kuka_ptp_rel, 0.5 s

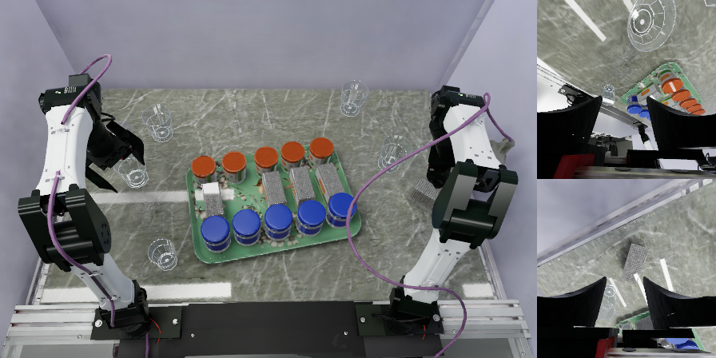R joints -14 108 94 -77 32 100, 333 -447 131, -14 -51 -85, -93 37 -7, 72. L joints 10 98 96 -82 1 -42, 304 338 183, 9 1 -100, 79 -61 7, 86. Camera -180 23 962, 51 -2 -86, -2 -100 2

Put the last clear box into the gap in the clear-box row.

R: PTP_REL {A1 -1.07, A2 3.39, A3 2.56, A4 -2.13, A5 -2.92, A6 7.39}
R: GRIP(71.4)
L: GRIP(86.4)
